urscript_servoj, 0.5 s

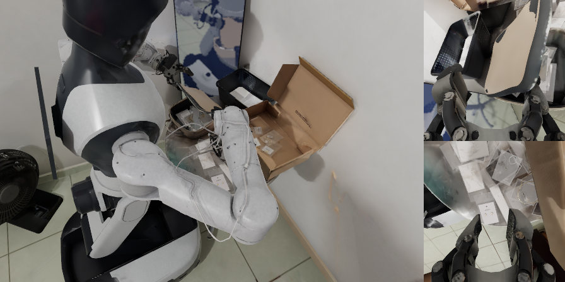R joints 4 -39 -7 -123 -8 4 67, 326 -92 178, 11 30 -95, 94 -34 0, 39. L joints 121 -34 -110 -101 93 -41 39, 338 325 181, 53 -78 -33, -82 -37 -43, 84. Camera 13 -621 1032, 26 54 -80, 90 -44 0
servoj([0.0723, -0.6764, -0.1155, -2.1555, -0.1444, 0.0713, 1.1774]) # right
rq_move(172) # right
servoj([2.1145, -0.5873, -1.9166, -1.7670, 1.6148, -0.7172, 0.6881]) # left
rq_move(77) # left

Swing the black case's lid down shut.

rq_move(170) # right
servoj([2.1241, -0.5965, -1.7938, -1.6673, 1.9057, -0.3858, 0.9521]) # left
rq_move(86) # left
